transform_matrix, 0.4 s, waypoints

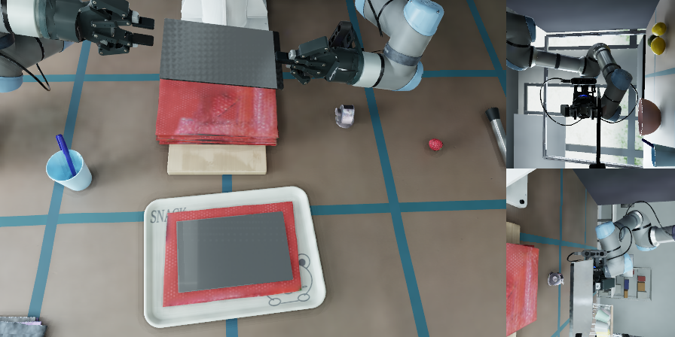R 332 -142 290, 0 97 -23, 1 23 97, 39. L 334 117 219, 0 -98 20, 0 -20 -98, 4. Camera 850 2 799, -41 7 -91, 6 100 5
right matrix: -1.000 0.010 -0.002 0.332 0.000 0.234 0.972 -0.142 0.010 0.972 -0.234 0.290; gripper: 0.039
left matrix: -1.000 -0.002 -0.002 0.334 0.002 -0.196 -0.981 0.117 0.001 -0.981 0.196 0.219; gripper: 0.004

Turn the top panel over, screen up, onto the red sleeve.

right matrix: -0.760 0.650 -0.001 0.333 0.154 0.183 0.971 -0.149 0.631 0.738 -0.239 0.291; gripper: 0.040
left matrix: -1.000 0.004 -0.029 0.335 0.029 0.072 -0.997 0.100 -0.002 -0.997 -0.073 0.192; gripper: 0.000
